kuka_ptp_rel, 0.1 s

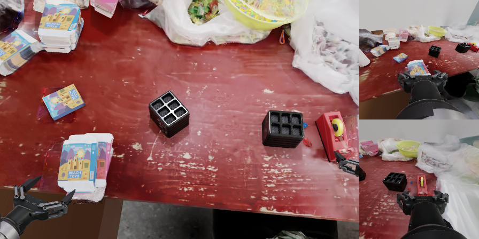R joints -88 38 44 97 41 -32 -18, 491 -473 111, 76 14 -64, 18 -98 0, 102. L joints 130 -71 -73 -135 -29 31 31, 293 343 181, 77 -22 -60, -26 -97 2, 102. Camera 101 5 1010, 44 4 -90, 10 -100 0

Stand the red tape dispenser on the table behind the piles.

R: PTP_REL {A1 0.15, A2 -1.45, A3 -1.37, A4 -0.57, A5 2.16, A6 1.13, A7 1.16}
